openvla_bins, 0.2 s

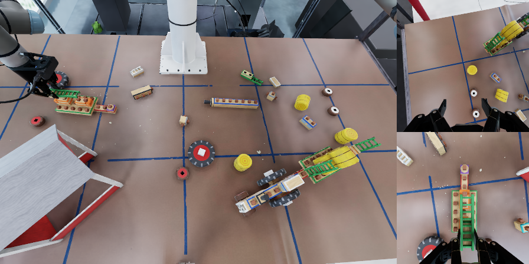R -601 -166 696, -5 42 91, -8 90 -42, 32. L 769 -148 600, -3 52 86, -99 -15 5, 87. Camera 700, 5 -42 -90

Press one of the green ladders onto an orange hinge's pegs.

128 128 128 128 129 128 64 128 128 128 128 128 128 255
